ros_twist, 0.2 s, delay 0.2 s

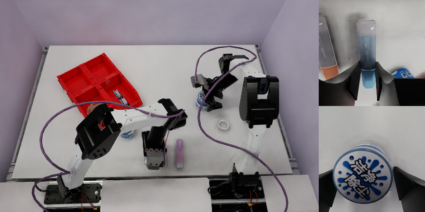R 382 -235 30, -8 58 -81, 99 10 -3, 86. L 165 26 35, -30 27 -91, -2 96 29, 25. Camera -180 -4 953, 50 -2 -86, -3 -100 1

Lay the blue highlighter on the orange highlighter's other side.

right_twist: {linear: {x: -0.001, y: -0.001, z: -0.003}, angular: {x: 0.00, y: 0.00, z: 0.00}}
right_gripper: {position: 0.086}
left_twist: {linear: {x: 0.002, y: 0.000, z: -0.029}, angular: {x: 0.01, y: -0.01, z: -0.01}}
left_gripper: {position: 0.000}
